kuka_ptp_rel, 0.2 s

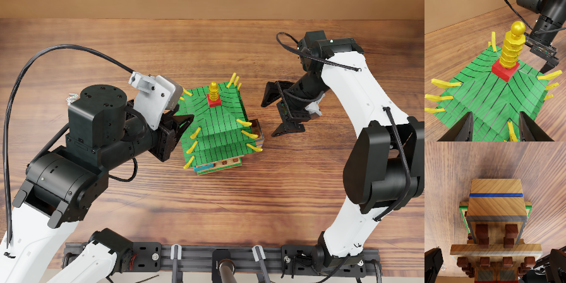R joints 8 111 91 -75 -29 82, 330 -121 130, -14 48 -86, -97 -25 2, 81. L joints -27 54 65 -43 15 1, 244 80 324, 62 -59 -51, -63 -77 13, 34. Camera -7 14 837, 36 2 -93, 2 -100 -1

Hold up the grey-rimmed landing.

R: GRIP(82.0)
L: PTP_REL {A1 1.54, A2 1.50, A3 4.49, A4 -7.58, A5 0.08, A6 -5.02}
L: GRIP(35.0)
